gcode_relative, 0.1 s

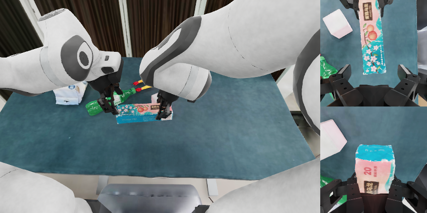R 366 -21 142, -4 34 -94, -99 -12 0, 44. L 348 122 209, 2 -30 -95, -100 -3 -1, 85. Camera -69 -33 729, 62 1 -79, 4 -100 2

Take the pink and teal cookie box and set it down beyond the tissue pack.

T1 G91 G1 X-1.6 Y2.6 Z0.2 A0.0 B0.0 C0.0 S3.1
T2 G91 G1 X-0.4 Y-0.6 Z-0.5 A-0.2 B0.0 C0.0 S84.9
